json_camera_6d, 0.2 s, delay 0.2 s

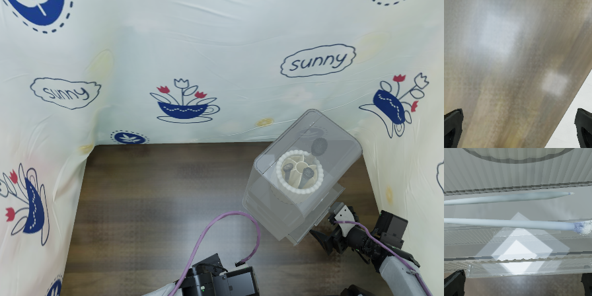R 304 222 854, -58 -23 78, 72 -60 36, 89. L -4 348 708, 14 37 92, 42 82 -40, 89. Camera 938, 2 -45 -89
{"right": {"position": [0.304, 0.222, 0.854], "rotation": [-0.387, -0.768, -0.511, 0.718, -0.598, 0.355], "gripper": 0.089}, "left": {"position": [-0.004, 0.348, 0.708], "rotation": [0.898, -0.438, 0.039, 0.416, 0.819, -0.396], "gripper": 0.089}}

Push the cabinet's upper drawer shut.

{"right": {"position": [0.287, 0.195, 0.856], "rotation": [-0.313, -0.702, -0.640, 0.713, -0.619, 0.331], "gripper": 0.090}, "left": {"position": [-0.063, 0.355, 0.701], "rotation": [0.918, -0.387, 0.089, 0.388, 0.828, -0.405], "gripper": 0.090}}
